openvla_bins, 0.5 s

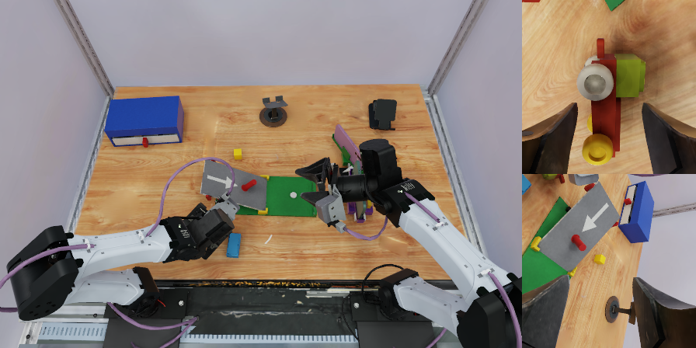R 94 26 837, -93 11 34, -26 -86 -44, 59. L -171 162 981, 0 -12 99, 74 67 8, 58. Camera 958, -2 -52 -85

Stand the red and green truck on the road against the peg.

109 116 128 145 116 130 167 128 128 128 127 129 129 44
